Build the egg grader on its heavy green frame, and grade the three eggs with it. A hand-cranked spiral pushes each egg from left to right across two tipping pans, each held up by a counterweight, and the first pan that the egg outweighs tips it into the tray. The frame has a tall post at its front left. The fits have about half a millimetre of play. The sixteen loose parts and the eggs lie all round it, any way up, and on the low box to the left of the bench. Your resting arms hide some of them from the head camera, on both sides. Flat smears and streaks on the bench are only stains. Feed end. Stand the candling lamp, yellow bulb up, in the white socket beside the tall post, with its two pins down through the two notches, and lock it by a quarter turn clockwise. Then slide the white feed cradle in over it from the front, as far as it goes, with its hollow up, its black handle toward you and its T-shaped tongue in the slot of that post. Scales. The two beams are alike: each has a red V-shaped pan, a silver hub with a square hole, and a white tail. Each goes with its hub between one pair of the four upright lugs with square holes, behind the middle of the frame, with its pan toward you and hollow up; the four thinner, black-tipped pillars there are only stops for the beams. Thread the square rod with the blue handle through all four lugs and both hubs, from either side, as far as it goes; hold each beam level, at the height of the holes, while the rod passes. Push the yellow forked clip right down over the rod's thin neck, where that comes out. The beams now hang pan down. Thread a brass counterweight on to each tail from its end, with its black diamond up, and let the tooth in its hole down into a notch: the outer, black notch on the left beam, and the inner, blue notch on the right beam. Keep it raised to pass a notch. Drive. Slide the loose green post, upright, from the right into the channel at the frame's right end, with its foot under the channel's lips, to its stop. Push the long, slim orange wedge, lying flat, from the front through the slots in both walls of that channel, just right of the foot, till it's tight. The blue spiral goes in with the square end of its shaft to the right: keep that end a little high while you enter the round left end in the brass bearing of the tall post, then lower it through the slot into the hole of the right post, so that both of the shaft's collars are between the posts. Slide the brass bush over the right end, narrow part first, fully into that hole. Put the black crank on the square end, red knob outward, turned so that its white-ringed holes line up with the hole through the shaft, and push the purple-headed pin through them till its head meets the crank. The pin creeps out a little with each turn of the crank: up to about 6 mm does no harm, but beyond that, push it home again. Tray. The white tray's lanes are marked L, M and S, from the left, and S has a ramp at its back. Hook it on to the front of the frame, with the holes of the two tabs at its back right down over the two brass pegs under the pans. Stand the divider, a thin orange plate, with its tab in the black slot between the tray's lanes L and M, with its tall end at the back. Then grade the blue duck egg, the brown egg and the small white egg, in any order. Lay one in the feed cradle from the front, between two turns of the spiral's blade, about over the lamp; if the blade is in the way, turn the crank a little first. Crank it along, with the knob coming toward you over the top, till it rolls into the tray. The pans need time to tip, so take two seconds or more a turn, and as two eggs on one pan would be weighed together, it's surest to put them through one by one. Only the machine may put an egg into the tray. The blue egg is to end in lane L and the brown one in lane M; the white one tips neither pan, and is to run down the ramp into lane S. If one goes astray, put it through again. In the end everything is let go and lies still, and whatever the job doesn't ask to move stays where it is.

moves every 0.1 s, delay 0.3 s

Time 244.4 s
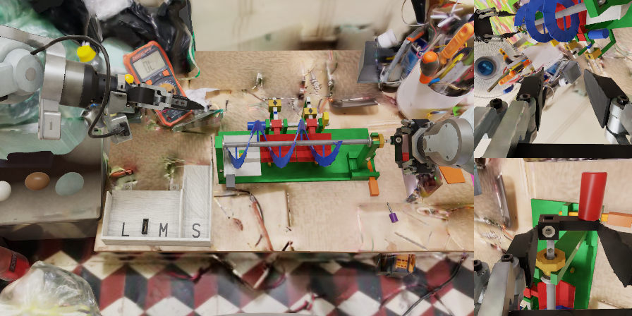C564 R574681342498590543501543410050e628605237 L480654349587549510453573550035e385565274

R496500499
R495500499e492510496
R495500499e493509495
R495500498
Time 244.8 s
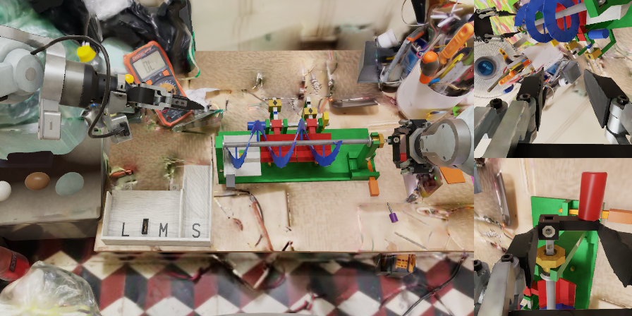C564 R574680343498590544501544410050e626607236 L480654349587549510453573550035e385565274

R496500498
R497500498
R497500498
R497500499
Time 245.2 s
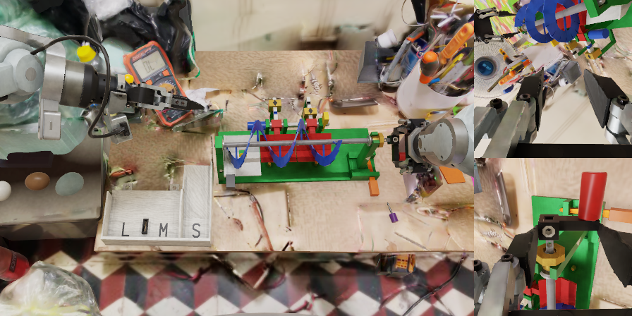C564 R573680343498590543501543410050e625609235 L480654349587549510453573550035e385565274

R498501499
R498500499
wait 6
R497500500
R494500500
R493500500
R493500500e491511497
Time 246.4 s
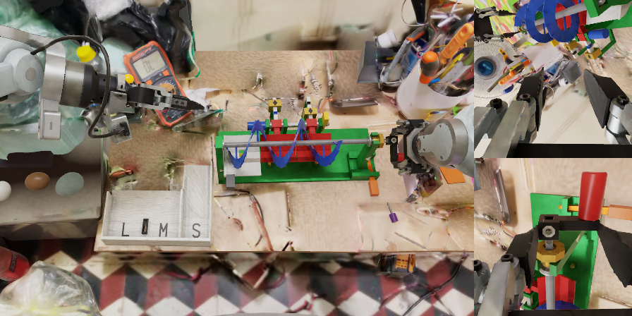C564 R572680342498590543501543410050e625609235 L480654349587549510453573550035e385565274

R493500500e489513496
R492501499
R496501499
R497500499
